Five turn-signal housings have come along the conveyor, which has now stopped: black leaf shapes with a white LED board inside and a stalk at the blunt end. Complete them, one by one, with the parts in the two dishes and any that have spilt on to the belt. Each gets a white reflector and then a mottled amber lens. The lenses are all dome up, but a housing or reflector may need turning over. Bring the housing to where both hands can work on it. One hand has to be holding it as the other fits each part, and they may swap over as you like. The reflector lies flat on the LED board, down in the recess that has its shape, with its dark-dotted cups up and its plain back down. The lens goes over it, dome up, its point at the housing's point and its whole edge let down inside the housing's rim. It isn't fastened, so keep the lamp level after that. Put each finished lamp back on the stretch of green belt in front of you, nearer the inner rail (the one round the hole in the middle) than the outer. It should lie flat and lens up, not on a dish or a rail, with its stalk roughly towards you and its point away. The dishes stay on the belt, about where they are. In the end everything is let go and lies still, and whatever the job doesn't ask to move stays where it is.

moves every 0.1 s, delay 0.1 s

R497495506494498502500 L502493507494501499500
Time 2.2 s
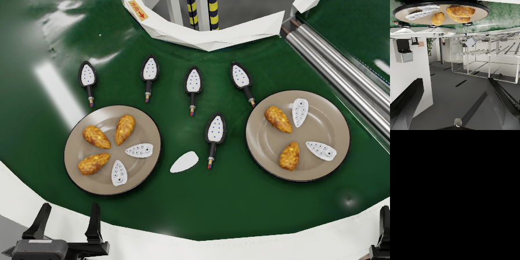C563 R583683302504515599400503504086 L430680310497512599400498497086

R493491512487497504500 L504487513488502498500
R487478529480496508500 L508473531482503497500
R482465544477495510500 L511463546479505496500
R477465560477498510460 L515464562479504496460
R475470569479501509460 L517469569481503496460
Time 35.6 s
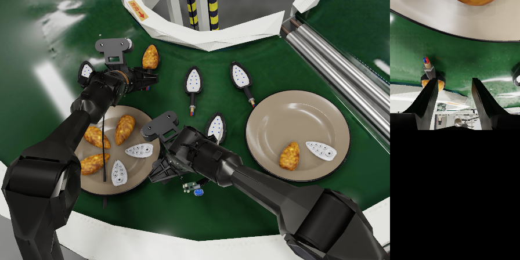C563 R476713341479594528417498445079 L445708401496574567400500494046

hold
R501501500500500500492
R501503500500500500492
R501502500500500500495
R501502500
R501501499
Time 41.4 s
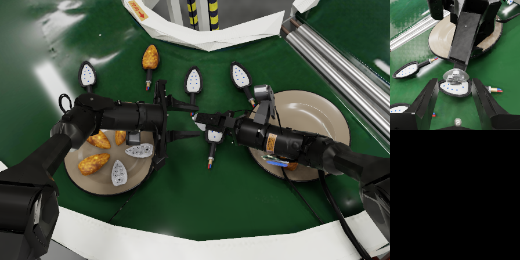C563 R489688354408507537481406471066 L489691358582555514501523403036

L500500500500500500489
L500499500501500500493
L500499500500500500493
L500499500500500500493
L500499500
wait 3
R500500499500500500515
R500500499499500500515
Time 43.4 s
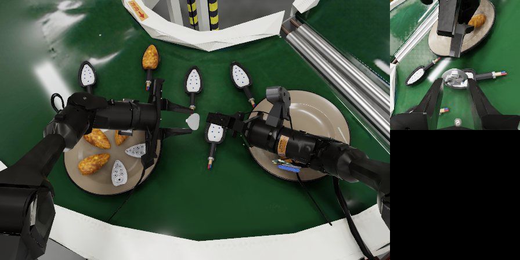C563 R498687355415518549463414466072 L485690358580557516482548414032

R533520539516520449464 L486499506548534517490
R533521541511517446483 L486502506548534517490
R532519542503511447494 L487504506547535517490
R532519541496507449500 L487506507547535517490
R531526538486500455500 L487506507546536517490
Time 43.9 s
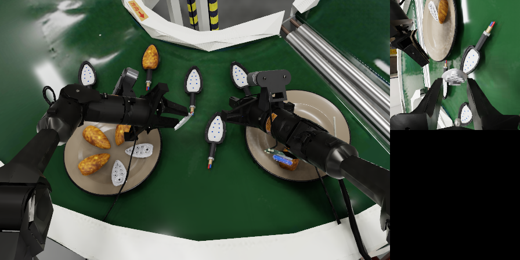C563 R511692370455554571411466469030 L482689359577561517442579480032

R530530535479494460500 L487505508546536517490
R526529526479491471500 L487505508546537516490
R524526520482491479500 L487505508546537516490
R519517510489494487500 L487506508546538516490
R514508503494496491500 L488506509545538516490
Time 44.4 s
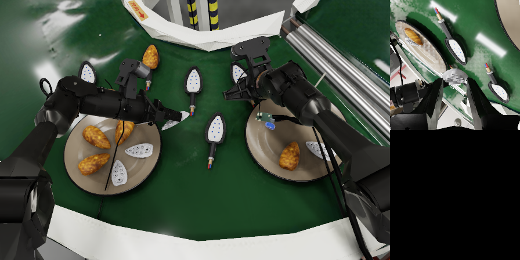C563 R518702383477583550406494466030 L478691360575564518440554559032

R511501499498498494500 L489506509544539515490
R509497499499499496500 L489506509543539515490
R509497499500500496500 L491507507536533512490
R509497499500500496500 L493507506529527510490
R509497500500500496500 L495505505517516506490
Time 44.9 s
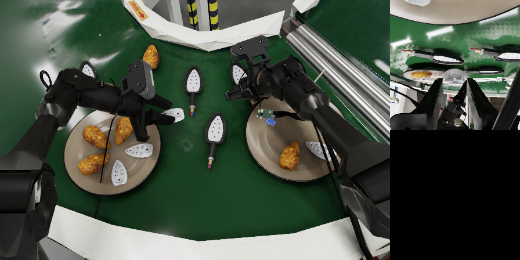C563 R519704383478586547407495464030 L475694361573566515480500598032

R508496500 L496502504508507503490
R505496501 L496500503503502501490
R502497501 L496500503
R501497501 L497500503
L497500502
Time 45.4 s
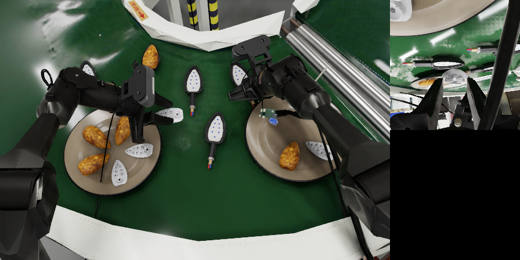C563 R521703383481586547407498464030 L474696362573567515491489599032

L497500502
L498500501
L499500501
hold
hold
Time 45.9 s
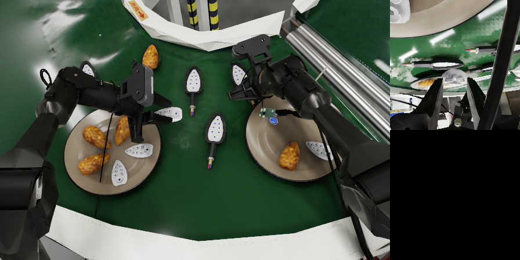C563 R521703383481586547407499464030 L474696362573567515490488599032

R493509500501500501500
R487518501502500502500
R486528501501500501500
R488538499498500500500
R491533497497500499500
R494522496
R495512497
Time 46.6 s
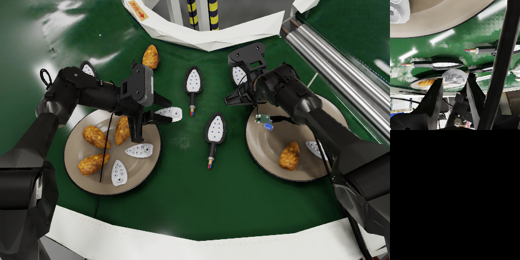C563 R518710384481586547407498464030 L474696362573567515490488599032

R495507497
R496507497
R496508497
R497507498
R498505498
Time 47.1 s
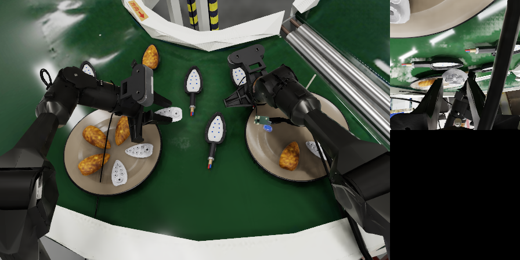C563 R518712384481586547406498465030 L474696362573567515490488599032

R499504499
R500502499
hold
hold
hold
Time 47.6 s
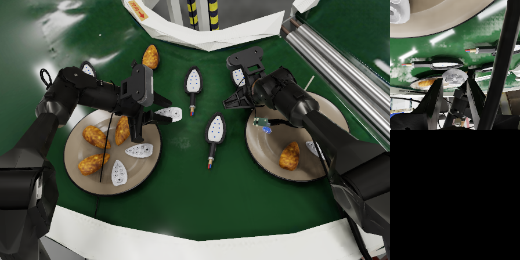C563 R517712384480586547407498465030 L474696362573567515490488599032

hold
R500500499500500500470
R500500499500500500470
R500499500500500500484
R500499500500500500487
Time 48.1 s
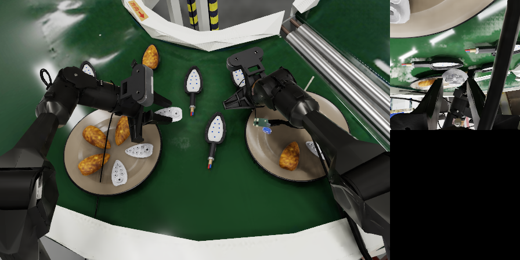C563 R517713384481586547406498465014 L474696362573567515490488599032

R500499500500500500487
R500499500500500500487
R498488496500495500490
R497477492500491499490
R491474478499476498490
R485474468499464498490
R482478462500454499490 L510497501497499498490
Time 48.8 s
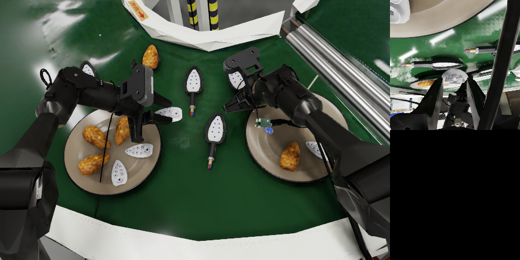C563 R516709379476588542413500450014 L474696362573567515490488599032

R482483460500450500490 L521495501494498496490
R482488459500445501490 L537496500494501495490
R482492457500442502490 L552497497495506495490
R483496462500448503490 L552499496497508496490
R484500468499456504490 L546500495499508497490
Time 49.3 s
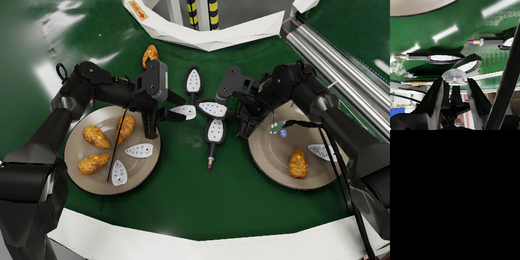C563 R509705363455589511477501403014 L486696363575565509494493600032

R488500479498474505490 L528498496499504498490
R491498486496487505490 L515497498
R493495491495496505490 L507495500
R494494493495499505490 L504495500
R494494493495499505490 L504495499
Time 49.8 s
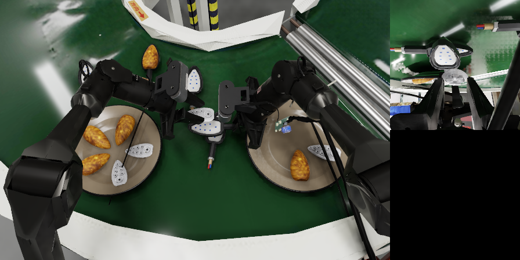C563 R507706360454589503499503400014 L491697362576565505498494600032

R493494493495499505490 L505495499
R494494494495500505490 L504495499
R495496495497500504490 L503496499
R496497497 L502497499
R497499498 L501497500
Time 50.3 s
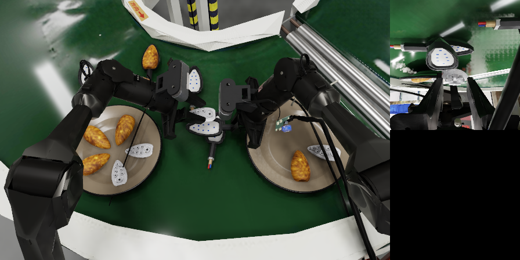C563 R506705359450586499499498400014 L492696362577564505497495600032

L501498500
L500498500
hold
hold
hold
hold
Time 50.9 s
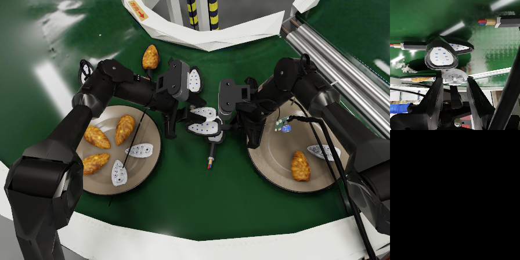C563 R506705359449586499499498400014 L493696362577564505497495600032

hold
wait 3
L501504495499501500490
L503509490497502500490
L503514487496502500490
L503519486495503500490
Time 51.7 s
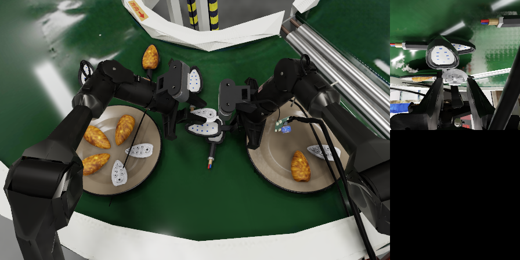C563 R506705359449586499499498400014 L493697360577564504498497600032

L502515490496502500490
L501511495
L501509496
L500509497
L500509497
L500509497
L500508497
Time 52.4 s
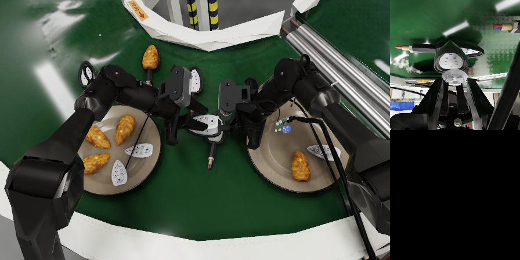C563 R506705359449586499499498400014 L493699358577564502499499600032

L500506498
L500503498
hold
hold
hold
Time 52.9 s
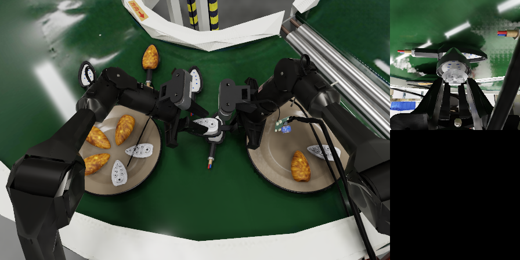C563 R506705359449586499499498400014 L493701357577564500499500600032

hold
L500501500
L500502500
L500502500
L500503500
L500502501
L500502501
L500501502500500500515
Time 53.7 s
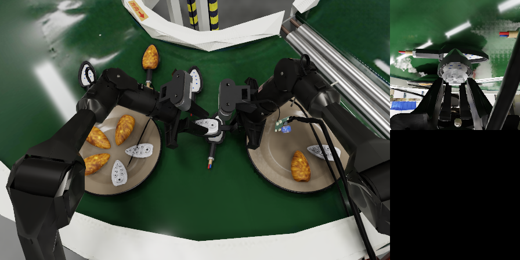C563 R506705359449586499499498400014 L493701357577564500500500600032

L500501502500500500515
L500501501500500500511
hold
hold
hold
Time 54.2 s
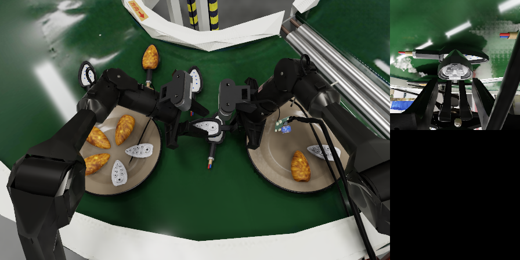C563 R506705359449586499499498400014 L493701357577564500500501600046

hold
L494490501501497503500
L488480501502494505500
R516494500 L474480502503482516500
R532489500501501500490 L463482503504472526500
R544499500 L455490505506462530500
R549511500499501499490 L451495507509458530500
R534515500 L449498510514457523508
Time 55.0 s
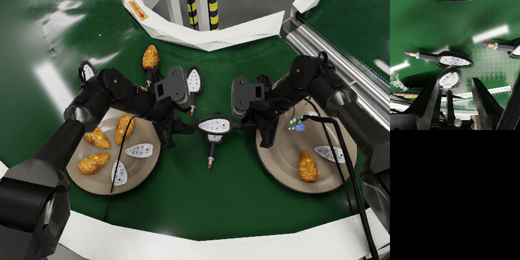C563 R516703358449586501499500400014 L482696356549584524468491594046

R517513500 L448498514520458518508
R505507499 L449496517525463510500
R501504498 L450493520528468505500
R501504498 L453490522529474497500
R501504498 L458487523529479492500
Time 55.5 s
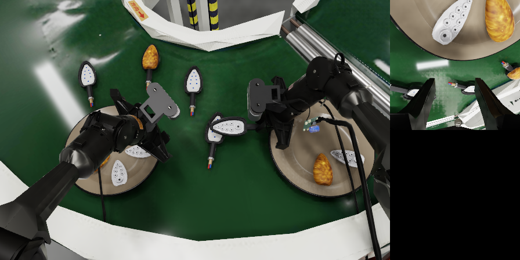C563 R521705358450587501499500400014 L462700357512581557429467562053

R502504498 L462487522526484485500
R502504498 L465487520523488480500
R502504498 L473486519520493480500
R502503499 L484488515514498481500
R501503500 L485489513510500478500
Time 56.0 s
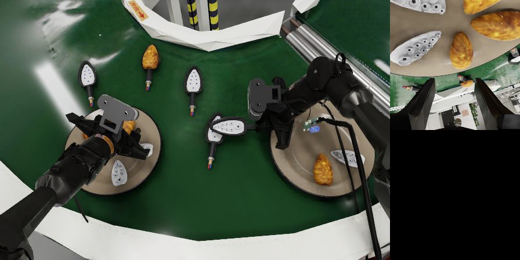C563 R521705358449586501498500400014 L444700362508566575408476530053

R501503500 L490496509505502477500
R500502500 L494505504500504477500
L504508500499506485500
L511506499499508492500
L514502499500508496500
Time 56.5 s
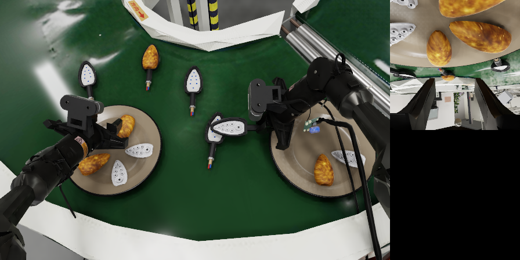C563 R521705358449586500498499400014 L437699366516561578403497523053

L514501499501508497500
L514501499501508498500
L514501499501508498500
L511501499501507499500
L508500499501505499500
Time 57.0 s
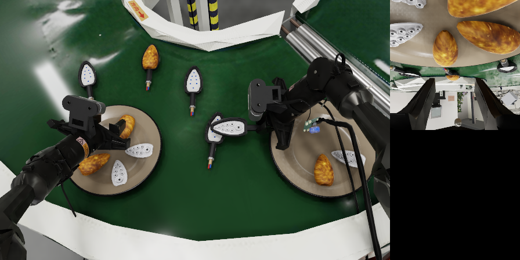C563 R521705358449586500498499400014 L439700365520560577404499527053

L504499500
hold
hold
hold
hold
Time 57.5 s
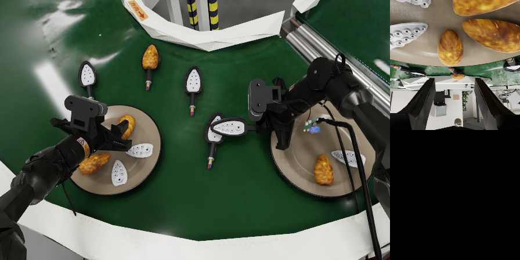C563 R521705358449586500498499400014 L441700365524560577405499530053

L503505503
L507509507500501500500
L507515508499501500500
L508517508498501499500
L507517508498501499500
L507516507498501499500
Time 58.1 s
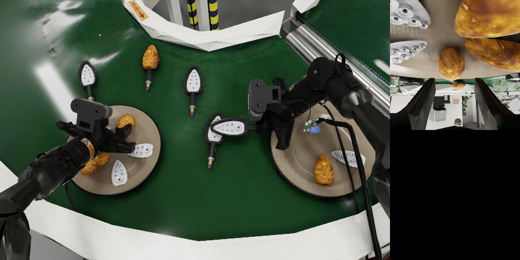C563 R521705358449586500498499400014 L441708366523563574405501530053

L506507506
L506499506
L506494506
L506493505
L506493505
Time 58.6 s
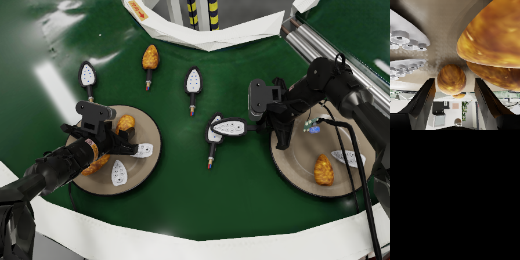C563 R521705358449586500498499400014 L442712366523565572404501530053

L505493504
L505494504
L503495502
L501497501
hold
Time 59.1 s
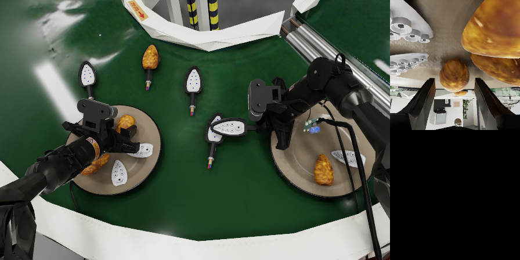C563 R521705358449586500498499400014 L443711367524564573405502531053

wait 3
L500498501
L500498501
L500498500
hold
L500499500500500500474
L500499500500500500474
L500499500500500500486
L500499500500500500487
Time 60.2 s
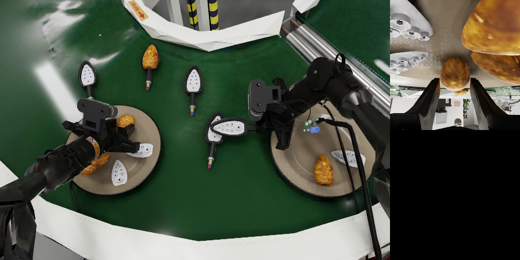C563 R521705358449586500498499400014 L443710367525564573405501531041

L500499500500500500487
L499499500500500500487
L500488500501500501490
L501477500503500502490
L519465499507504513490
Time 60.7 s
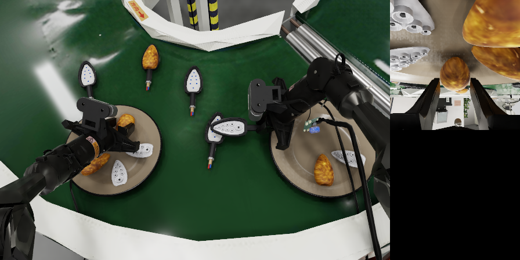C563 R521705358449586500498499400014 L444706368525562574405501532041

L536460499509508524490
L549468498505512530490
L547477499501511529490
L531490497497507521490
L532495496491511519490
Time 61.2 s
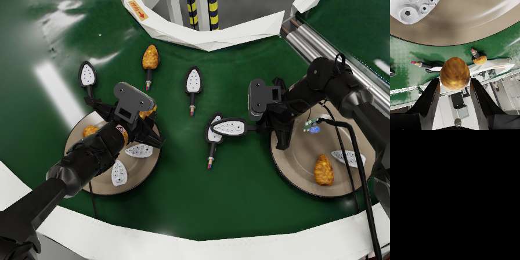C563 R521705358449586500498499400014 L461694367519560578415471543041

L541498494485515518490
L555500493480523516490
L562503492477529512490
L564505492477536505490
L564505491477541498490
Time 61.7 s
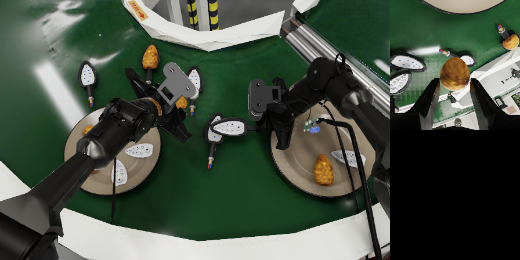C563 R521705358449586500498499400014 L483690365525580555440469573041

L565506490481547490490
L563507488484551484490
L551508489489544482490
L542507488492537482490
L525503487494523487490
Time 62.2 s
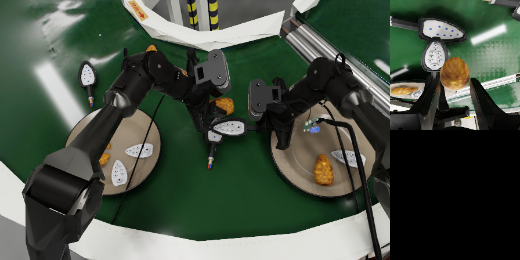C563 R521705358449586500498499400014 L504693364557580516486490598041

L513497487495512492490
L506493487496506495490
L504491488496504495490
L504492488496504496490
L504492488496503496490
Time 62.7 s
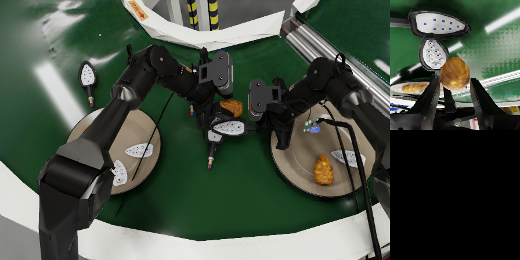C563 R521705358449586500498499400014 L508694363564577508497492600041

L503493489496503497490
L502495493497501498490
L501496495
L500497499
L500497500
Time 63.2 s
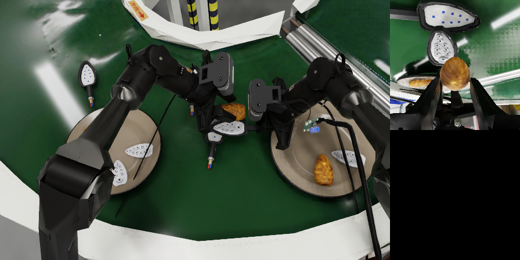C563 R521705358449586500498499400014 L509693361565576503500495600041

hold
hold
hold
hold
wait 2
L501509496499501500490
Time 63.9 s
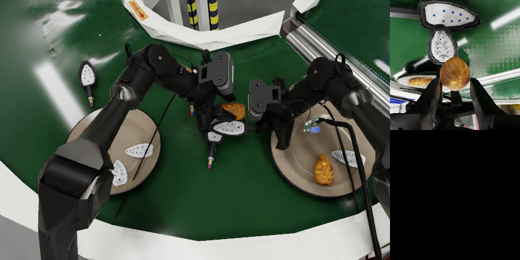C563 R521705358449586500498499400014 L509693361566575504499496600041

L502517491498501501490
L502525489496501501490
L501530490496501502490
L502522494
L502515497
L503511497
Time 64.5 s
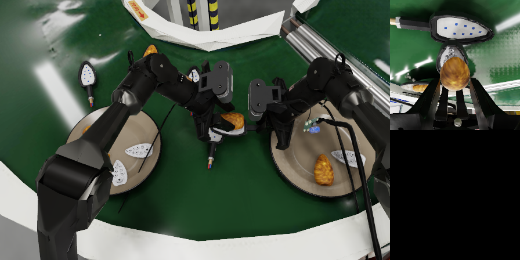C563 R521705358449586500498499400014 L508698358564576500499500600041

L503510497
L503510497
L503510497
L503509497
L502507498
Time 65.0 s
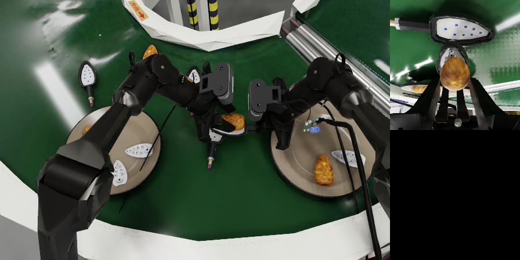C563 R521705358449586500498499400014 L508700357564577500500500600041

L501504499
hold
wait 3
L501500500499499500490
L502501500
L502501500
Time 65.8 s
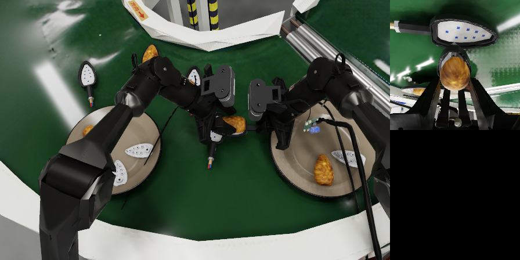C563 R521705358449586500498499400014 L509701357564577499500501600041

hold
hold
hold
hold
hold
L500500500
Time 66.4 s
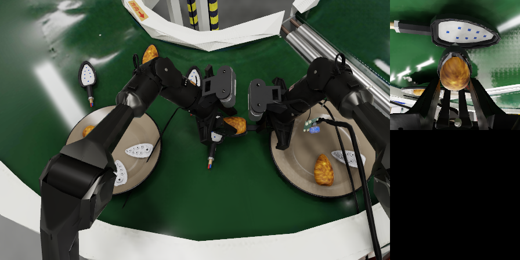C563 R521705358449586500498499400014 L509701357564577499500501600041

L500501500
hold
L500502499
L500503499
L500502499
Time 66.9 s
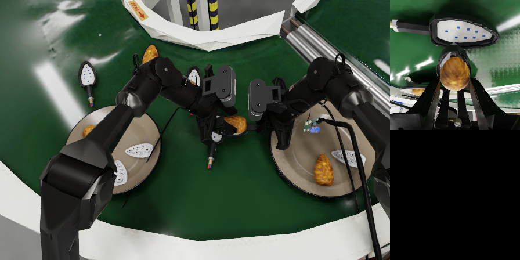C563 R521705358449586500498499400014 L509701357564577500499501600041

L500502499
L500502498
L499502498
L499502499
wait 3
L500500500499500500514
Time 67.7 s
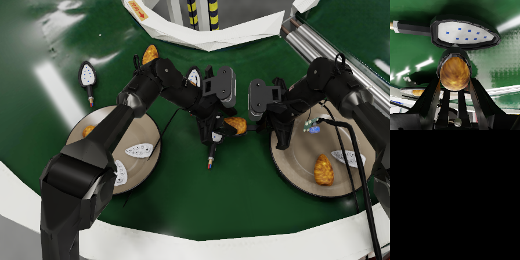C563 R521705358449586500498499400014 L509702357564577499499502600041

L500500500499500500514
L500500500500500500510
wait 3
L495489501500499500500
L490479501500498500500
L469478508497487504500
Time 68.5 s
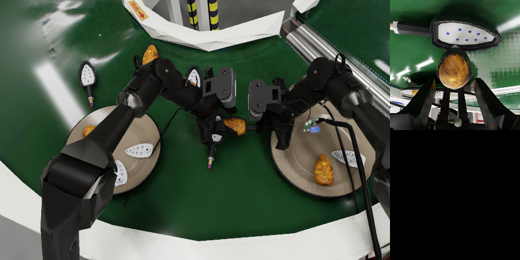C563 R521706358449586500498499400014 L509702357564577499499502600053

L449479514494476508500
L429487521492464511500
L420496523490458513500
R502500506501512500490 L418502525490455512477
R504499512501523500490 L417504528492453511477
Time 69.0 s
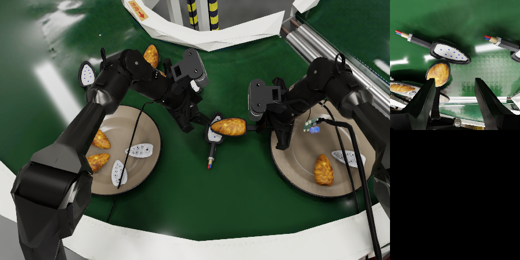C563 R521706358449586501497499400014 L486695365550585515456509589043

R506499520501536501490 L416505528494453510488
R508498525502544501490 L415506529496452509500
R509498526503542502490 L414506529498453509500
R509498526504538502490 L413506530500453508500
R508501522505529502490 L412507530502453508500
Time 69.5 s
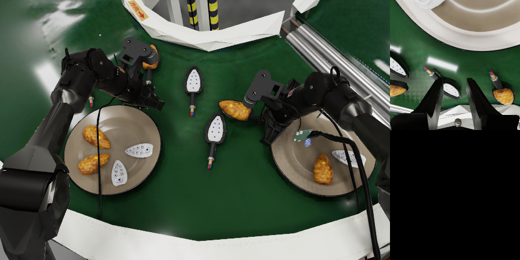C563 R523707365457587525447499415014 L457698377524592531411509544031

R507502520505523501490 L411508530503454508500
R506503519506518501490 L412510531505456507500
R506503519506515500490 L412511532506457507500
R502501521506514500490 L425510528507465507500
R498499523506514500490 L438509524507473507500
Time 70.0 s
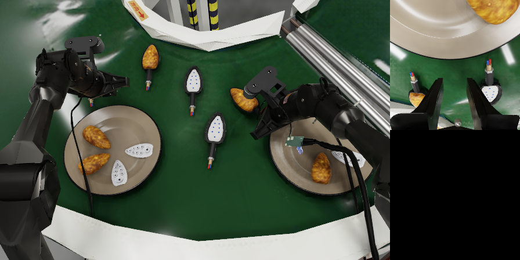C563 R525711368465587535427498432014 L427704388498593537401504484031

R493495526507514500490 L458503518506485507500
R490488529509513501490 L473497514506493508500
R489482537507517501490 L482492511505498508500
R490478544505522501490 L484491510505500508500
R491476549503530501490 L485491510505501508500
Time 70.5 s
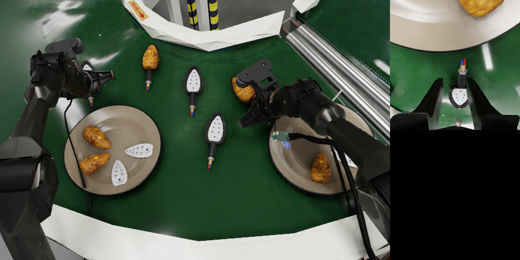C563 R521710376474587542413497451014 L420707390492593537404504471031

R493475550502536500490 L485492509505501507500
R496479541503532500490 L487493508504501506500
R500482531505525499490 L490495505503500505500
R503485521506514498490 L493497502501500503500
R505484516508507497490 L496498501
